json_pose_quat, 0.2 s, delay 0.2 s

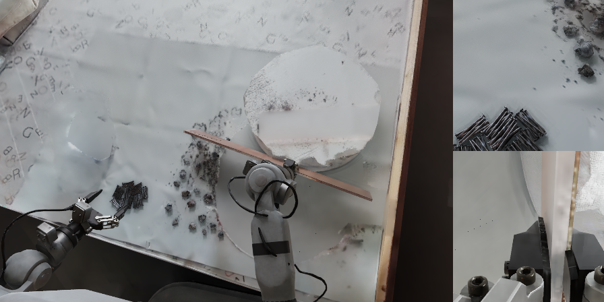R 495 -203 111, 43 -25 -86, 85 -19 48, 10. L 301 320 189, 78 -23 -57, -28 -96 0, 100. Camera 172 -208 1119, 32 22 -92, 21 -97 -16
{"right": {"position": [0.495, -0.203, 0.111], "rotation": [0.241, 0.765, 0.589, 0.099], "gripper": 0.010}, "left": {"position": [0.301, 0.320, 0.189], "rotation": [0.066, 0.878, -0.128, 0.456], "gripper": 0.100}}

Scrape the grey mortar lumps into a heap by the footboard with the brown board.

{"right": {"position": [0.549, -0.208, 0.113], "rotation": [0.254, 0.762, 0.586, 0.110], "gripper": 0.000}}
